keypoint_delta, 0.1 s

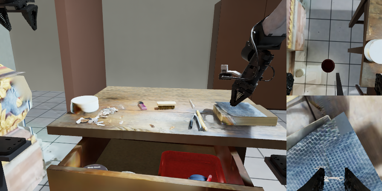R 333 237 709, -34 93 15, 55 7 83, 25. L -425 -26 752, 5 88 47, 99 1 -11, 94. Camera 287, 0 29 96, 100 0 0

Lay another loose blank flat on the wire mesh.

R506498503505500519495494507 L500500500
